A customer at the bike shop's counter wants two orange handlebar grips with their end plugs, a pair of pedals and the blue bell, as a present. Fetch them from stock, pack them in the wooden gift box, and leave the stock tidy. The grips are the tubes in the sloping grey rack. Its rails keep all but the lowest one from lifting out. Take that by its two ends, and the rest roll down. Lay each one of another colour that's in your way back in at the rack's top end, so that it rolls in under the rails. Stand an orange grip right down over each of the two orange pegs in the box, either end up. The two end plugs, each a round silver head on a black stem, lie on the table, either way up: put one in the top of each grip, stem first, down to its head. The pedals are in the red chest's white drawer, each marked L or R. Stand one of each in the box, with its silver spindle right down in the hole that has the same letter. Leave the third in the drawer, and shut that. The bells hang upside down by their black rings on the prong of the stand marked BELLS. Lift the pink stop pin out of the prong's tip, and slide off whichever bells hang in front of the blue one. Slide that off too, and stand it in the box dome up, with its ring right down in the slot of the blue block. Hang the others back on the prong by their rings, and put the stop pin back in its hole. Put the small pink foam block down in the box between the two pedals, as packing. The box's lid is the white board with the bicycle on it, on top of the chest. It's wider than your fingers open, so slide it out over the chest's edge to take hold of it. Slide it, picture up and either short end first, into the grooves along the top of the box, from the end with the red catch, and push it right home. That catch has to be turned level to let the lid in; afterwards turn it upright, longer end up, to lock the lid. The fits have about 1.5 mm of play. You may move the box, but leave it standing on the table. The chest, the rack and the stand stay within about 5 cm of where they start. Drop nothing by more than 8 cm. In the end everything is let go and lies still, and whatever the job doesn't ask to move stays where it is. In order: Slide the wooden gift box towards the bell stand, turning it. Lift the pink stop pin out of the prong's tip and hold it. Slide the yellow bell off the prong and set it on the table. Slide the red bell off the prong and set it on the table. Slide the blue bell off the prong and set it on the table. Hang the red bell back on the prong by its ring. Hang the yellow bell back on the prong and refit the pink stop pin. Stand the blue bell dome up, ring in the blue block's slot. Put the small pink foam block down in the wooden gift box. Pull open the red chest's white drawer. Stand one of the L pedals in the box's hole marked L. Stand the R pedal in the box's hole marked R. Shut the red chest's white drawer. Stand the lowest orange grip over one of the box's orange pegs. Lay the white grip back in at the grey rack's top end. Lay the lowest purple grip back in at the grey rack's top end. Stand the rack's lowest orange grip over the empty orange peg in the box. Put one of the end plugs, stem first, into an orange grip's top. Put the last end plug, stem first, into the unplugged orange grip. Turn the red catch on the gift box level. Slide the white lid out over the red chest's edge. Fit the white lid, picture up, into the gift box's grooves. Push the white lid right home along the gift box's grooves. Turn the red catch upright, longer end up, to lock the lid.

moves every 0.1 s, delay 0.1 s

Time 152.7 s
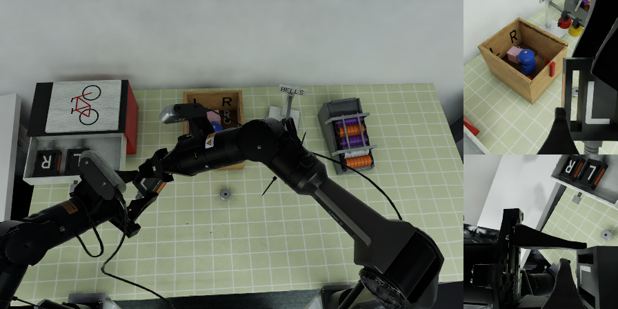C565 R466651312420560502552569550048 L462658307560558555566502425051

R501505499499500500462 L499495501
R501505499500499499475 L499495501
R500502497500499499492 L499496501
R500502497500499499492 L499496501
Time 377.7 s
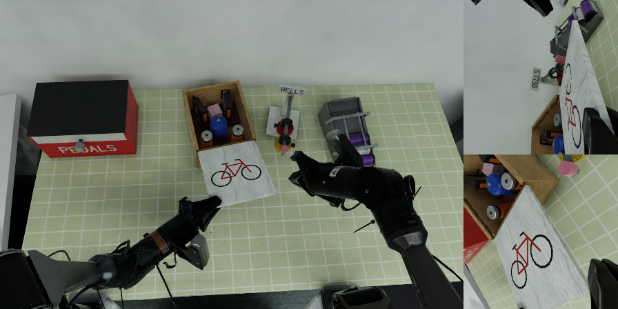C565 R537679319460584537567555449000 L497688309576516562507594468006

L499500507
L499501507
L499501507
L498501506
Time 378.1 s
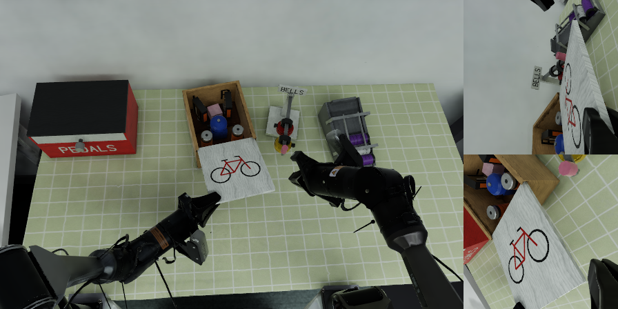C565 R537679319460584537567555449000 L496688311577515562507595469006

L499501504
L499501502
hold
hold
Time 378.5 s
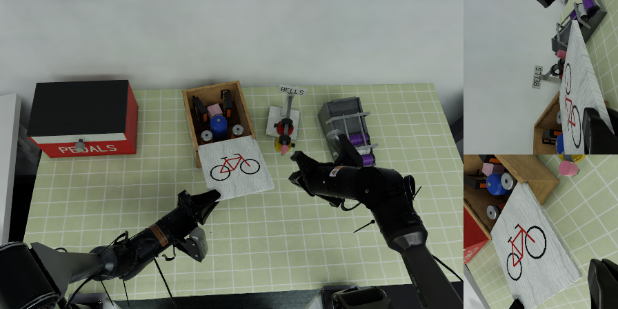C565 R537679319460584537567555449000 L496688312577515562507595469006

hold
L499506500502500502509
L500511499503501506500
L499516498505501509500
L499519497505501512500
L499522498506500513500
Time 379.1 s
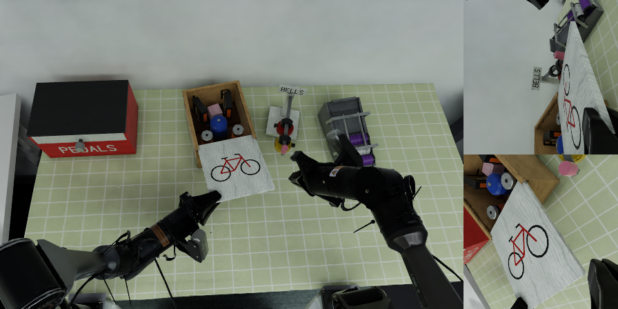C565 R537679319460584537567555449000 L497690312577516562503596472006

L498523500506499513500
L497524502506498513500
L496523503505497513500
L496520503503497511500
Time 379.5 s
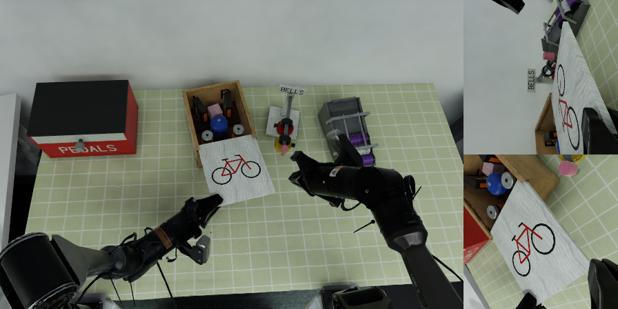C565 R537679319460584537567555449000 L497694311576518562494597478007

L495518506502496510509
L494517509501496509500
L494516511501495508500
L494514511500495507500
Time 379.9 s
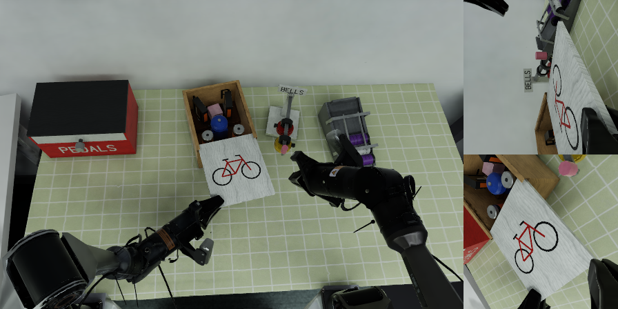C565 R537679319460584537567555449000 L498697312575521563487598483009

L493513513500494506500
L493512514500493506500
L493512512500493506500
L492511509499494505509
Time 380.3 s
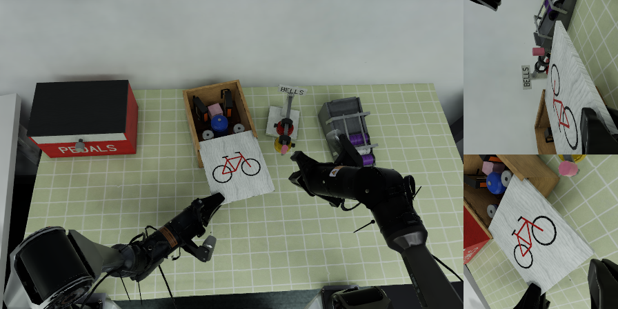C565 R537679319460584537567555449000 L498698314573521565486598484009

L492510506499496505500
L492510505498496504500
L493509505498497504500
L493509505498497504500
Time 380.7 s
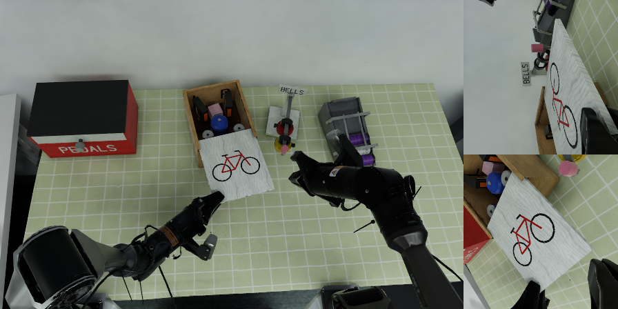C565 R537679319460584537567555449000 L498699315571522567485598484010

L493509504498497504500
L493509504498497504500
L493509504498497504500
L493509504498497504500
L493509504498497504500
L493509504498497504500
L494508503498497503500
L495506503499498502500
L496504502
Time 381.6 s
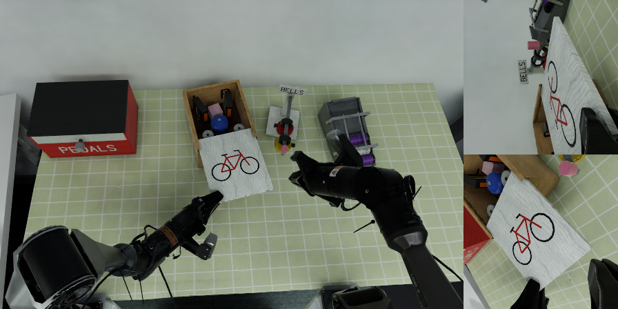C565 R537679319460584537567555449000 L497700315570523567483597484010

L497504501
L497504501
L498504500
L498503500
L498503500
L498503500
L498503500
L498503500
L498503500
L498503500
L498503500
R500500500500500500490 L498503500499499501524
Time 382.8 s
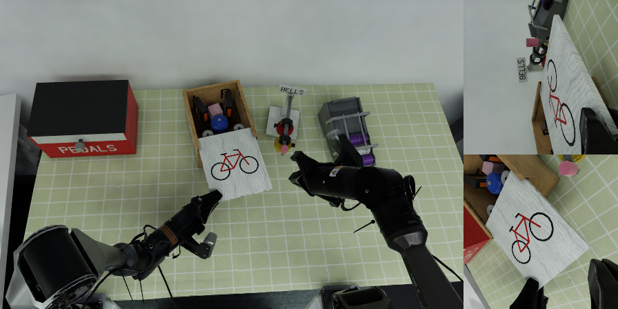C565 R537679319460584537567555449000 L497700316570524568483597483010

L498503500499499501524
L500501498500500500513
L503498496
L504497495
